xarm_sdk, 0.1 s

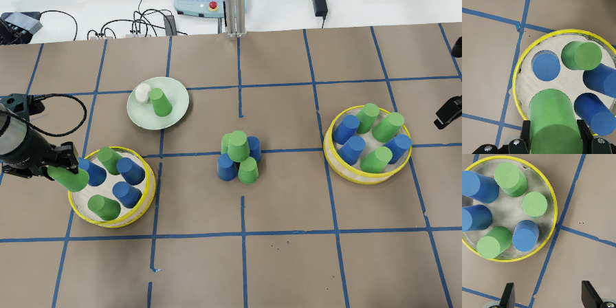R 503 -459 242, 0 0 -100, 34 -94 0, 68. L 429 396 208, 1 0 -100, 24 -97 0, 48. Camera 188 -5 813, 40 4 -91, -2 -100 -5
right.set_servo_cartesian([503.5, -459.2, 242.5, 179.8, 0.2, 20.0])
right.set_gripper_position(643)
left.set_servo_cartesian([428.9, 395.6, 208.1, 179.9, -0.6, 14.1])
left.set_gripper_position(457)

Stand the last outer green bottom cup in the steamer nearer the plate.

right.set_servo_cartesian([494.5, -463.4, 243.9, 179.9, 0.3, 20.0])
right.set_gripper_position(649)
left.set_servo_cartesian([418.6, 414.4, 193.9, 179.9, -0.5, 15.1])
left.set_gripper_position(80)
